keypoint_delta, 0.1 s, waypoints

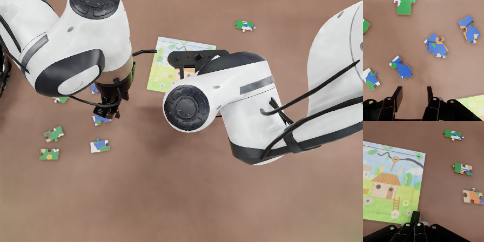R 72 846 363, 16 88 44, 99 -16 -3, 0. L -130 819 324, -4 100 -5, 40 6 91, 43. Camera 866, 1 94 33, 100 -1 0

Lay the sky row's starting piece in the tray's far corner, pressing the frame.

R501502498501500501501500501 L473498458488500506524499487
